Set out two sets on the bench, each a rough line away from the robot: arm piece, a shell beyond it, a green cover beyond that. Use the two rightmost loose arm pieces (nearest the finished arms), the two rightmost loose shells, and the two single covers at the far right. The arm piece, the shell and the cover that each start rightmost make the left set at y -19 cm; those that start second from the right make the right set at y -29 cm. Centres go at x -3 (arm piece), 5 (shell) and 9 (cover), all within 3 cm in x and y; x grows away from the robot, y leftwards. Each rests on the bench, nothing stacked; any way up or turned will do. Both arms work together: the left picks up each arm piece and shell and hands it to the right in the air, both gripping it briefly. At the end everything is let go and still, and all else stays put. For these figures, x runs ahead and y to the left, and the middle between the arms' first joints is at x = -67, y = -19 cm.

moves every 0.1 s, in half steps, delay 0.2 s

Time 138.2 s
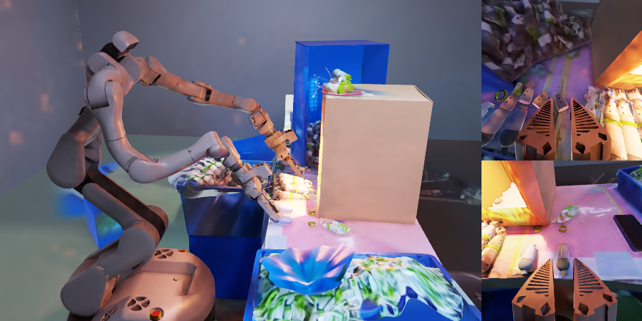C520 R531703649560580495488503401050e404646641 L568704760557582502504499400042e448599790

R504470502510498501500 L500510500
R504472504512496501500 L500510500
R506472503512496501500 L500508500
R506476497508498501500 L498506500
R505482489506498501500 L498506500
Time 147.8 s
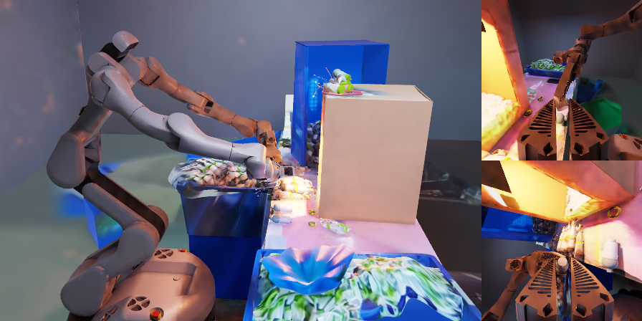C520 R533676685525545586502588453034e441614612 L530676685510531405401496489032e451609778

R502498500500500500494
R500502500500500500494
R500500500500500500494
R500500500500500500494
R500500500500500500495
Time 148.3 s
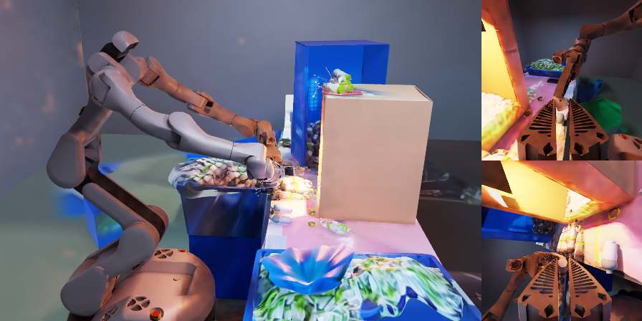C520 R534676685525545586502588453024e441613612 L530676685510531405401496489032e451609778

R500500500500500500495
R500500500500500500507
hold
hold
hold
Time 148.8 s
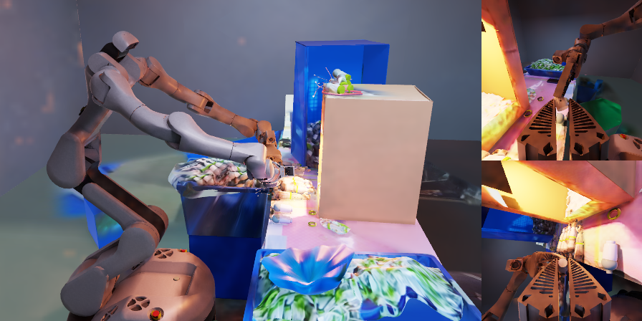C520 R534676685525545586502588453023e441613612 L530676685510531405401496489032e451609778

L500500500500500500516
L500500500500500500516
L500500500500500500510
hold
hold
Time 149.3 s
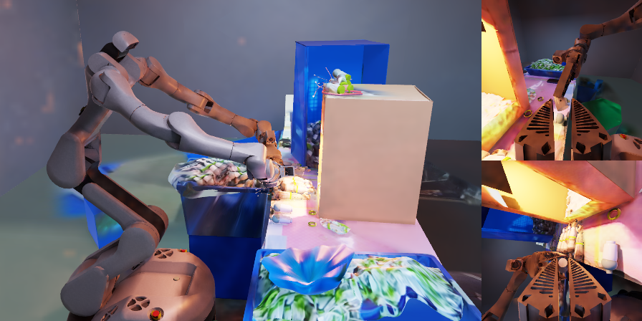C520 R534676685525545586502588453023e441613612 L530676685510531405401496489045e451609778

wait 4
R502504484 L498494516
R505510469 L496488535
R517512470485504496500e484504468 L496486557502498500500
R530508479471508489500e462518432 L496486569504496500500
R516508482477506492500e466520443 L498494551
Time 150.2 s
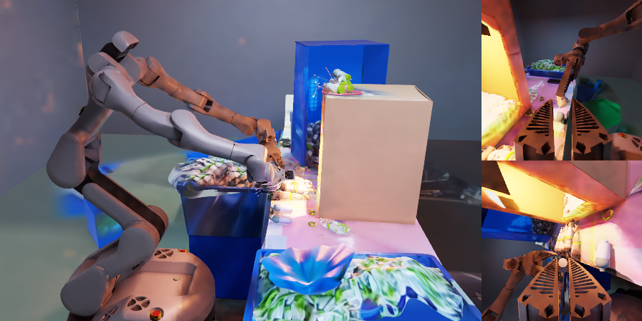C520 R535678681525546585502588452023e442612613 L530674689510531405401497489046e450608781

R506518483477506494500 L506502552506492503500
R515516490473508493500 L515502563511488505500
R512510497479506492500 L513504559510490503500
R512512499479504492500 L515504559512488503500
R517512494475506493500 L519506566515486504500
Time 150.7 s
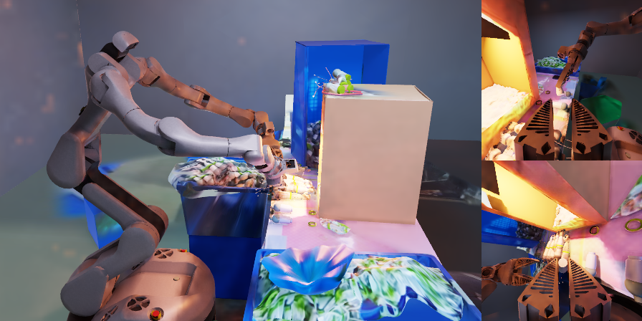C520 R541680678534562571505574433023e436615604 L532672703515536408402497483046e445604790

R516504500481506494500 L517506559512488503500
R514506500479506494500 L519506558512486503500
R518510496475506493500 L519506566514486502500
R515504504481504492500 L517506559512488503500e488470521
R514508502479506492500 L519506560512488503500
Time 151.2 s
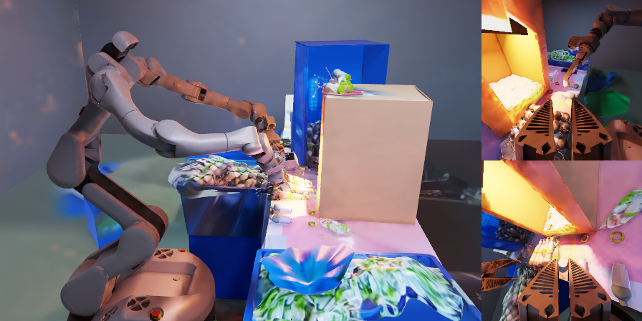C520 R545683675542573554505558418023e434617603 L537672717524545414404498472046e440598797

R516514496473508493500 L524500568514484502500
R510512503479504494500 L521500558512486503500
R513512505477504492500 L519502558512488503500
R518512498473506491500e508510535 L524502568514486502500
R515504504479504492500 L521502558512488503500
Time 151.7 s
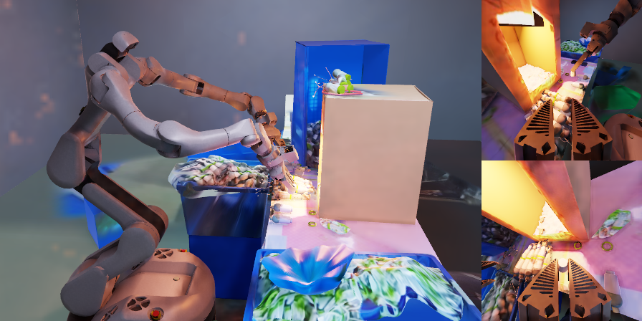C520 R550685674550579536503540408023e435618606 L542673732533555423408500461046e437592802

R513508507479504494500 L521502560512488503500
R518512500475506493500 L524502568516484502500
R514510502479504494500 L521502560514486500500
R516514500477506492500 L519506558512488503500e489498507
R522522496473508491500 L522512568514484502500e491500505
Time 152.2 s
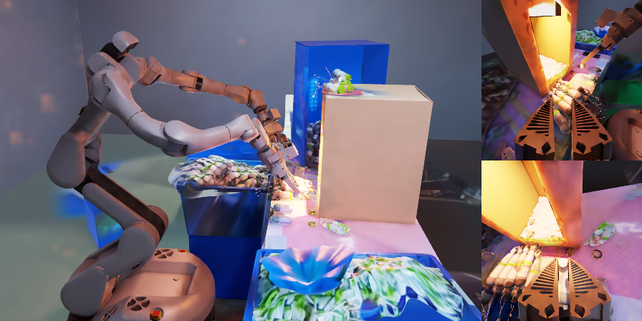C520 R555687673556581516500519402023e437620614 L548674746540563434413503450046e435587805

R517520504479504494500 L508524555513486505500
R511528505487502495500 L510528555515486504500
R508540501490502497500 L517532564517484504500
R500542502494502499500 L514528553514486502500
R496540504 L514534551514486502500
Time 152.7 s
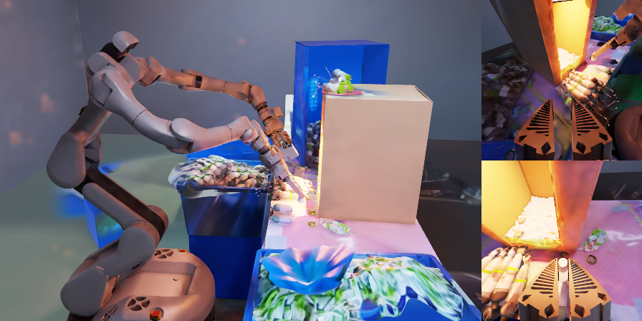C520 R559693671562579499496501400023e439620623 L553677761546571447420508441046e433586806

R496540504 L511542549517486504500
R494538503 L511540545515486504500
R494524505 L505522528508492501500e500514496
R494518503 L503522524506494501500e498516498
R496514502 L496536523507492505500
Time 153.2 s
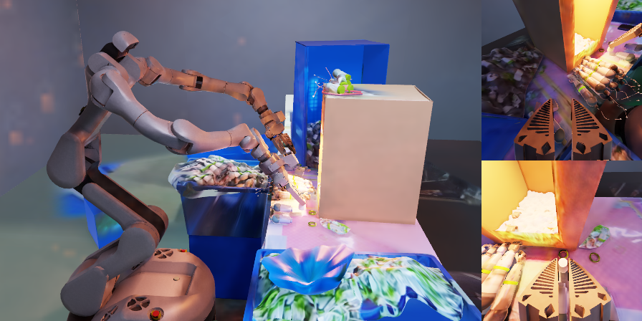C520 R560701671562578497495499400023e438622627 L557684772551577461427514433046e434587805

R494514503 L501530524508492503500
R494514503 L502520522506494501500
R496514502 L500520518506496501500
R496512502 L498520516506496503500
R496510502 L498518516504496504500
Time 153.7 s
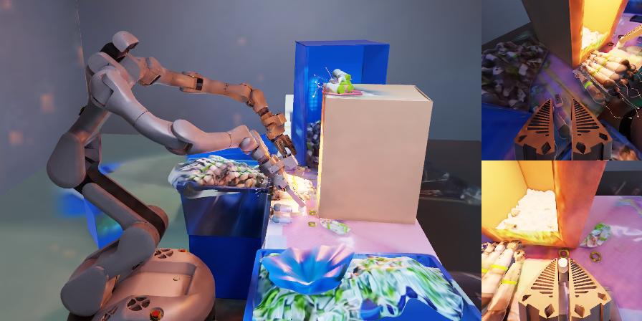C520 R560703671562578497495499400023e437622627 L559688776552578467430517431046e435589804

R496510502 L502512516504496502500
R496510502 L502512516504496502500
R494510503 L500512514504496502500
R494508503 L499510512
R496508502 L497508508
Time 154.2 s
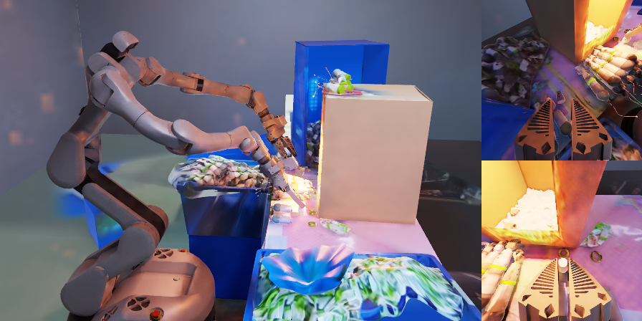C520 R560703671562578497495499400023e437623628 L559691778552580470432518429046e436590804

R496508502 L497508506
R496506502 L497508506
R498504500 L497506508
R498504500 L497506508
L497506506
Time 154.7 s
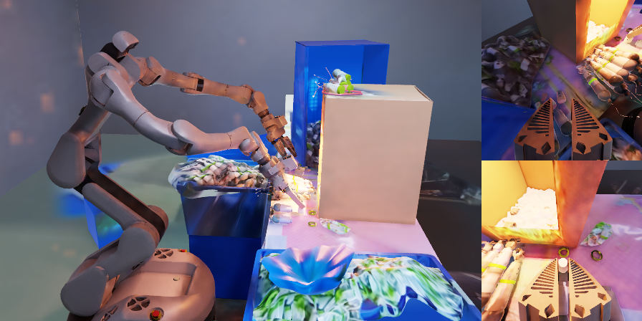C520 R559704671562579497496499400023e437623628 L559691778552580471432518429046e436590804

L498504504
hold
hold
hold
hold
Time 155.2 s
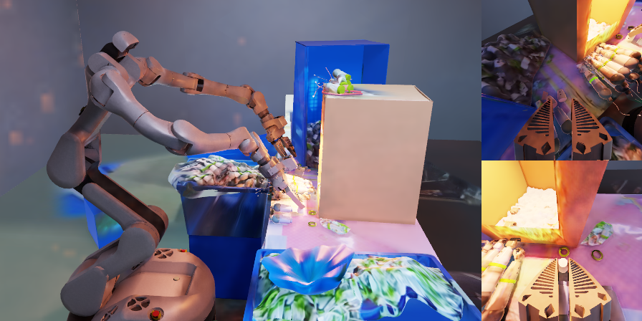C520 R559704672562579497496499400023e437623628 L559692779552581471432519429046e436590803

R500500500500500500520 L509510491502500500495
R500500500500500500520 L518522482502502498495
R500500500500500500512 L531530470502504496494
L540534463501506494500
R498484500 L535530470500504496500
R496470500 L526526483
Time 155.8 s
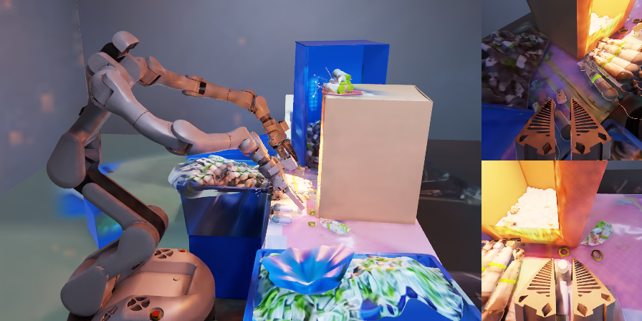C520 R559704672562579497496499400042e437623627 L562698777552581473432521430040e440593800

R498454502508498503500 L517520492
R502448502515496504500 L513514492
R506448497512496503500 L511510493
R504460500510498503500 L509504493
R504466502512498503500 L508500495
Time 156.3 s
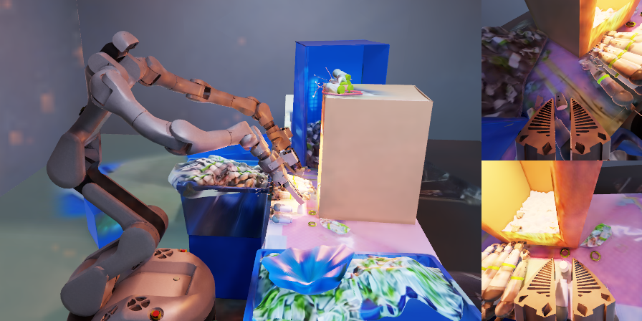C520 R558697672560580502498505400042e438621623 L566705775553581473431521430039e445597793

R506468503512498503500 L506500495
R506470501510498503500 L506500495
R506474501510498501500 L506498495
R506478499508498501500 L504496496
R504478502508498503500 L504498496
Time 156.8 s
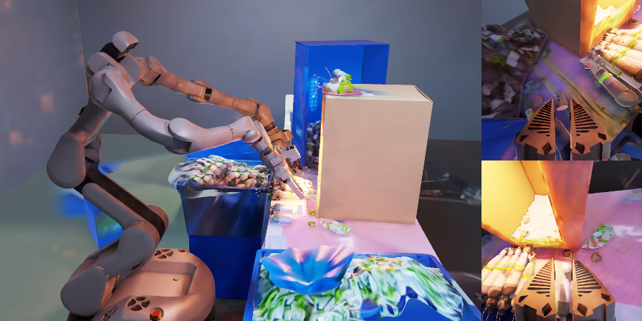C520 R558691672558581511499513401042e439619619 L567707775553580473431521430039e447598791

R504476504508498501500 L504498496
R506478499508498501500 L504500496
R504482504506498501500 L504498496
R504484502 L504496496
R504488504 L504496496
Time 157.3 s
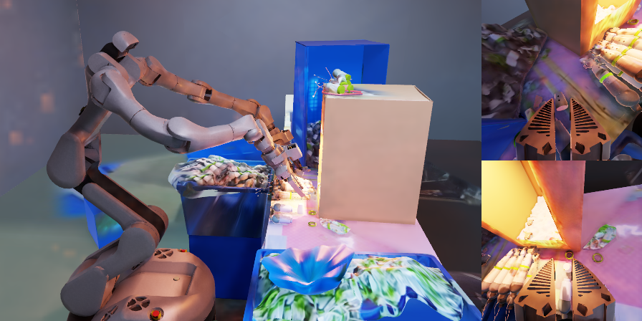C520 R558689672556581516501519402042e439617616 L567708775553580472431521430039e447598791

R504488502 L504496496
R504488502 L504496498
R502488504 L502496498
R502492502
R502496500
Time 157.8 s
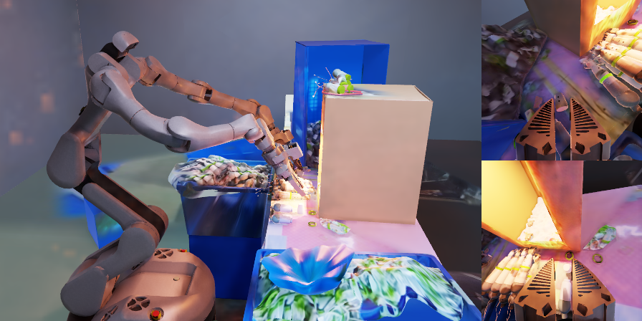C520 R559688672556581517501520402042e440617616 L567708775553580472431521431039e448598790

hold
hold
hold
L500500500500500500495
L500500502500500500495
L500500502500500500494
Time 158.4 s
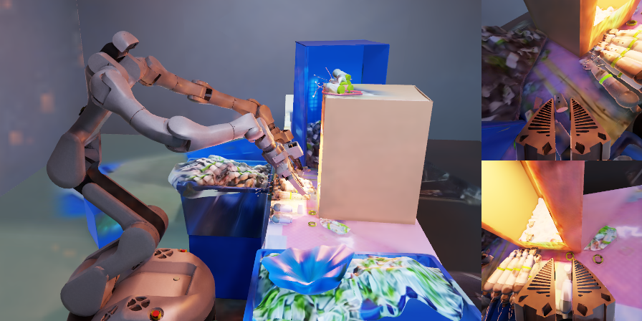C520 R559687672556581517501520402042e440617616 L568707774553580472431521431038e448598790

L500502502500500500494
L500500500500500500494
L500500498500502500494
L500500498500502500495
L502500500502500500495
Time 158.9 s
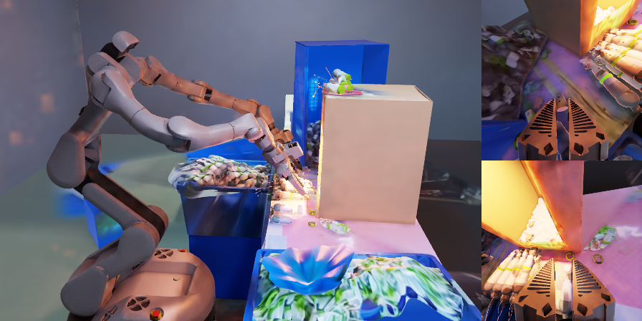C520 R559687672556581517501520402042e440617616 L567708775553580472431521431029e447598791

R492496503506500501500 L498476498502500500507
R487494506512498503500 L494454497
R481498506517496506500 L487440493496502500500
R476500505519496506500 L482436486494504499500
R480498502517496504500 L482440484494504499500
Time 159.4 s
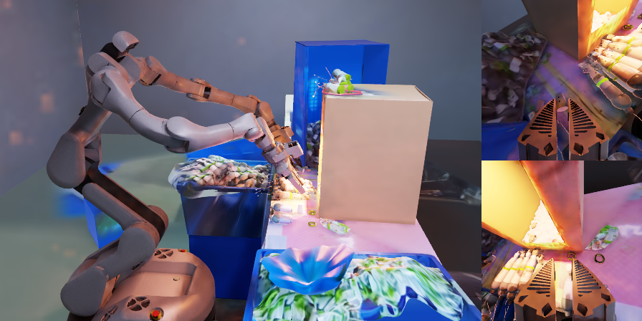C520 R558685673555581523501526404042e439617614 L567701773553580471430522432029e445595794

R478502504515496506500 L472456469490508501500
R479498506515496506500 L467464453484512502500
R480498502515496504500 L466466447482514500500
R486504502510498503500 L478478464488510497500
R484502504511498505500 L478482462488510497500
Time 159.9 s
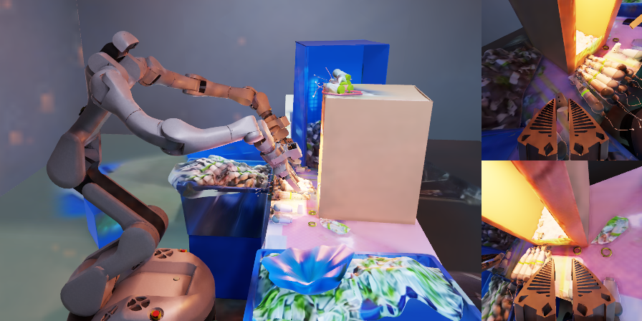C520 R554683674550578536503540409042e437617609 L561688765551576460425515435029e439591801

R481498508515496504500 L470476445484514500500
R480498502515496504500 L467470437482516500500
R484504500509498505500 L479480458488510497500e488512503
R486504502511498505500 L479486456488510497500e490518501
R485498506515498504500 L467496439484514500500
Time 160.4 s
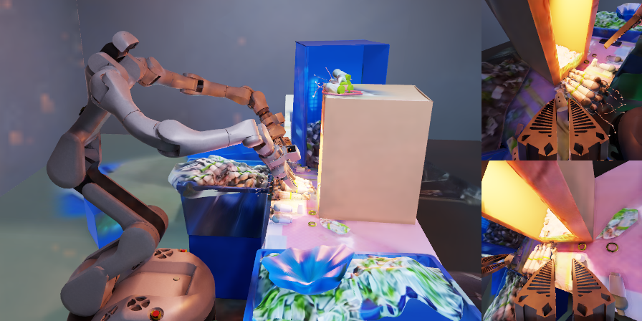C520 R550681675547575546504550414042e435617605 L555681753547570446419509442029e436591803

R480498502515498506500 L468490427482516500500
R484504502511498505500 L481490452488510499500
R486502502510498503500 L485492453488510499500
R482500504513498505500 L481494438484512500500
R480500502515496506500 L480494428482512500500
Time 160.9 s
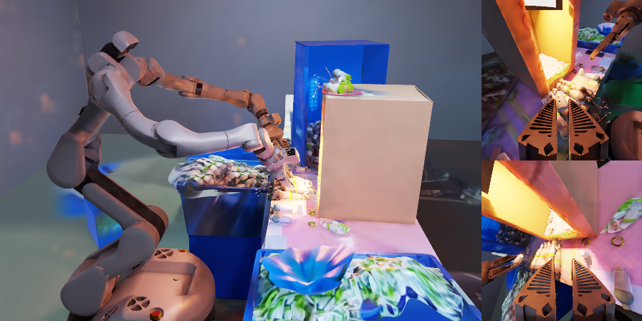C520 R547679676544571555504559420042e435617603 L549678741541562433413503450029e434595803

R486502502511498505500 L485498451488508499500
R488500499510498503500 L485500451490508499500
R485494506515496504500 L479500436486512500500
R480500502515498506500 L475498424482514500500
R488502499508498503500 L484498449488508499500
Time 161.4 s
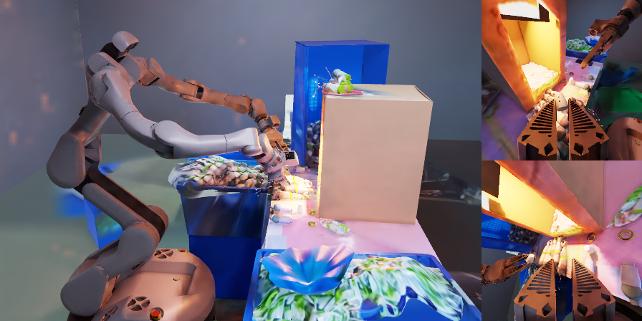C520 R544677677540566564504569428042e434617602 L545677726535554423409499458029e436599800

R486500502510498503500 L487498451490508499500
R482500502513498505500 L481498438486510500500
R480502500513496505500 L478496426482512498500
R486506502508498503500 L486496449488510499500
R486506502509498505500 L486498449488510499500
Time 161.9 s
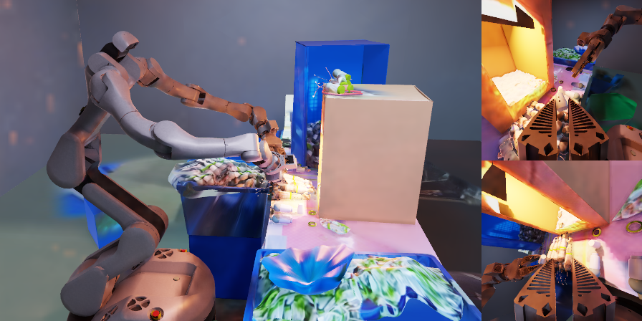C520 R540675678536559572503577436042e433617601 L540676712527544414406495467029e440604795

R480502504513496505500 L487492439486510498500
R480504504511496505500 L483496434486510500500
R486504504509496505500 L486496447490508499500
R486504504508496503500 L493494458492506499500
R488502503506498503500 L496496464494504499500
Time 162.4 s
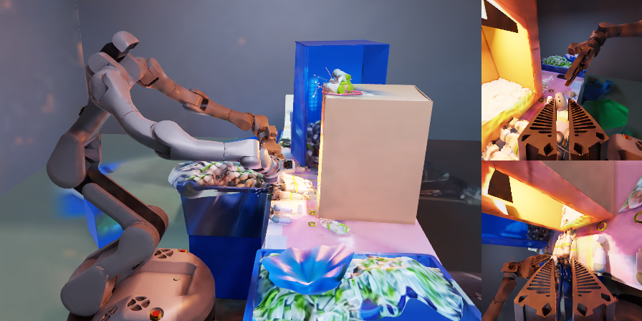C520 R537673679533552579501583445042e434617602 L535676698520534408403492476029e444609787

R488504503504498504500 L496498468494504499500
R488504503504498502500 L497500476496504498500
R490506503504498502500 L498498480
R490510501 L498498484498502500500
R490510501502498502500 L496500486e512498485
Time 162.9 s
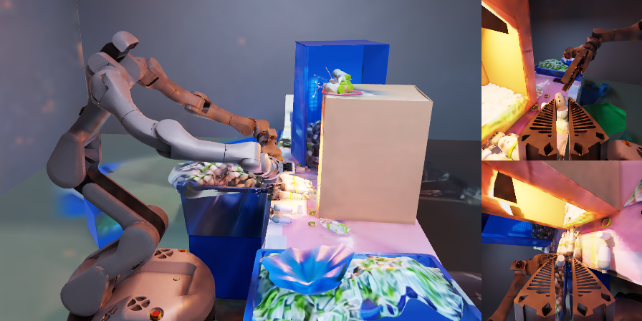C520 R536671679531547583501587451042e435616603 L534675691517530406402492480029e447611782

R492506503 L499502488498502500500
R492508501500498502500 L505494491
R490506503502498502500 L503494488496502498500
R492508503 L499496490
R494510501e502494496 L501496494
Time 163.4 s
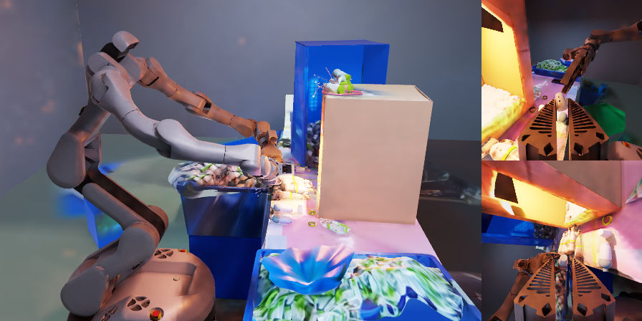C520 R535671679530544584500588453042e435616603 L533676688515529405402492482029e448611780

R494512501e501494494
hold
hold
hold
R498504500
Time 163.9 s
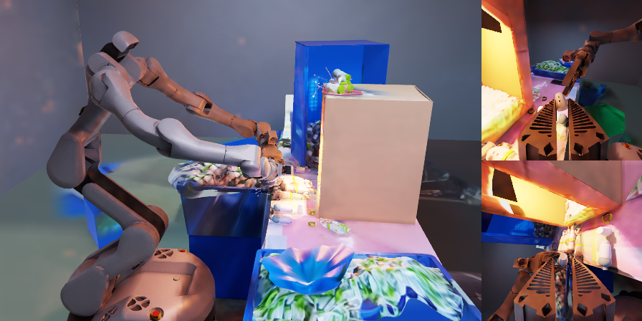C520 R534672679530544585500589454042e435616603 L533676687514528405402492483029e449611778

R498504500
R496502502
R498498502
hold
hold
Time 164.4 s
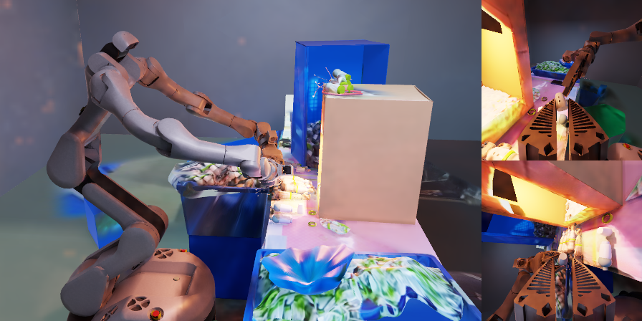C520 R534672680530544585500589454042e435616602 L533675687515528405402492483029e449611778

hold
hold
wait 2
R505506508
R510510517
R512508521500498500495
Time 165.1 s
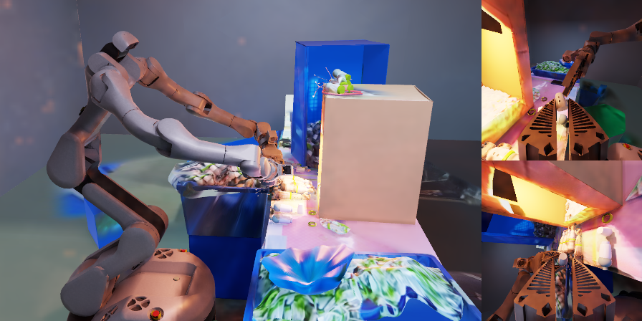C520 R534673680530545585500588453042e435616603 L533675687514527405402492483029e449611778

R510504517500498500495
R510500515
R506502513
R505502511
R505502509
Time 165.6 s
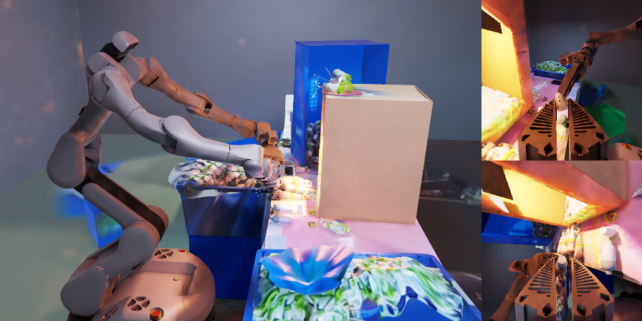C520 R536675684529545585500588453037e438615608 L533675687514527405402492483029e449611778

R505504509
R505502508
R504500504500500500495
R502498502500500498495
R500498500500500498494e497500492
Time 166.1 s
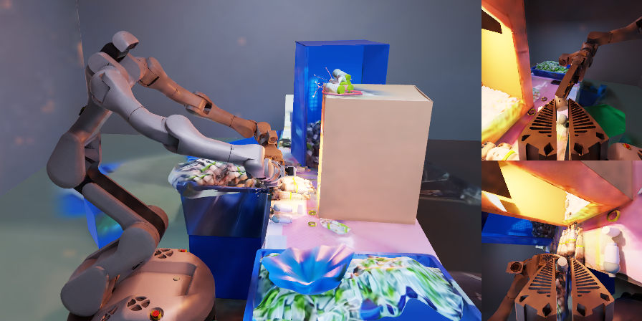C520 R537676686529545585500588453036e439615611 L533675687514527405402492483029e449611778

R500500500500500500494
R500504498500500502494
R502498500500500500494
R500500500500500500494e497500492
R500500500500500500494
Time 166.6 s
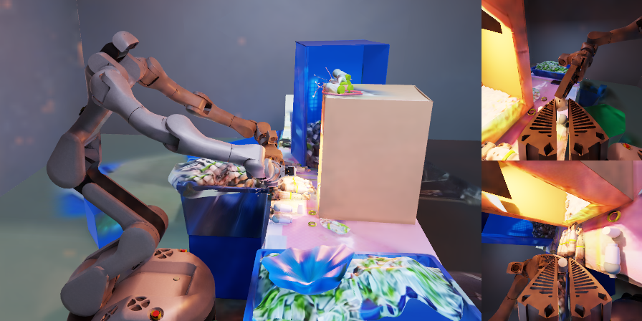C520 R537676686529545585500589453025e440615611 L533675687514528405402492483029e449611778

R500498498500500500495
R500498500500500500495
R500500500500500500507
hold
hold
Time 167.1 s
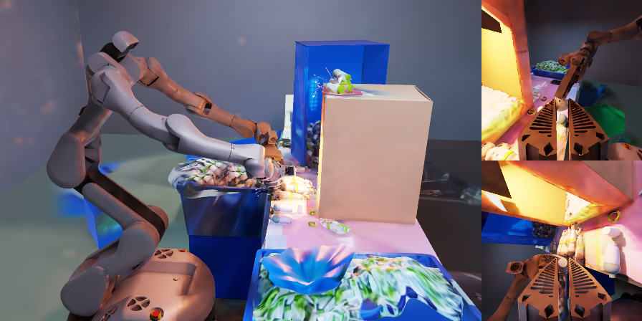C520 R537676686529545585500588453024e439614610 L533675686514528405402492483029e449611778

hold
L500500500500500500519
L500500500500500500519
L500500500500500500511
hold
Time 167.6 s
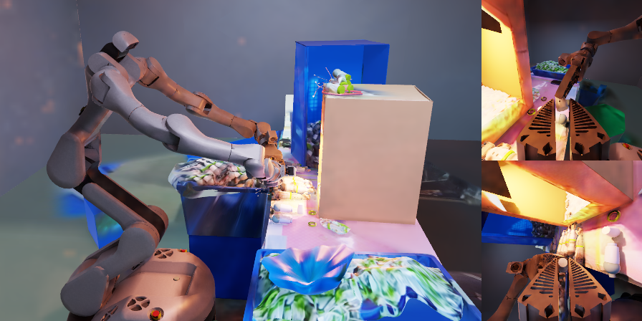C520 R537676686529545585500588453024e439614610 L533675687514528405402492483040e449611778

hold
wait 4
R502504486 L498496518
R507508469 L494490535
R513514456483504496500 L488484554
R521512453469506491500e469506439 L483482564
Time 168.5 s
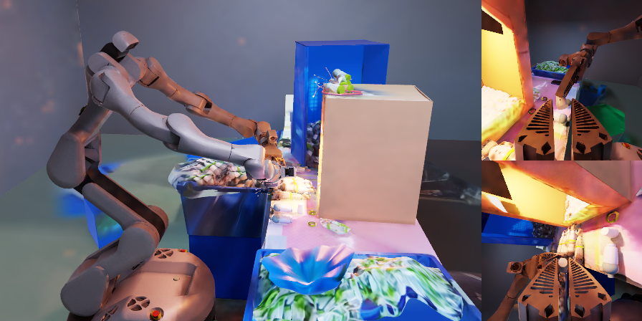C520 R537677684529544585500589454024e439614609 L533674689514527405402492483046e448611780

R518518448465508490500 L479478565
R515524452465508490500 L474472559
R515520458463508490500 L470470556
R518516460463508490500 L468468552
R518514462465508490500 L477486531
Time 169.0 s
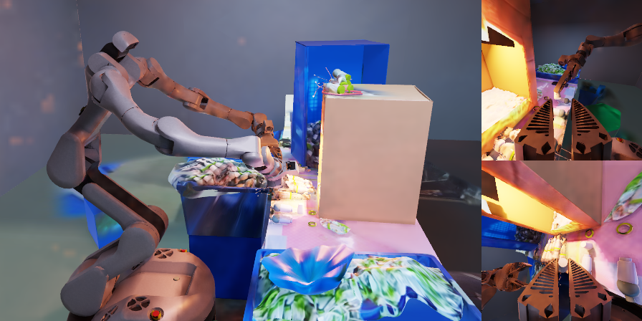C520 R543681673538563568503573431024e435614600 L530666702515527405402493483046e443607790

R520512462465508490500 L489504513e497482512
R520512462464508488500 L494506503e504486504
R522510461464506488500 L505494506
R520514460463506490500
R520514462463508490500
